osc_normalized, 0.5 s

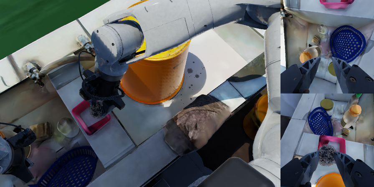R 370 -4 99, -5 44 -89, 99 15 1, 39. L 369 239 109, 19 4 -98, -97 -17 -19, 31. Camera 118 30 725, 32 -23 -92, -60 -80 0

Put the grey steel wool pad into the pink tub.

[0.064, 0.117, -0.076, -0.034, 0.007, -0.012, 1.00, 0.000, 0.000, 0.000, 0.000, 0.000, 0.000, 0.19]
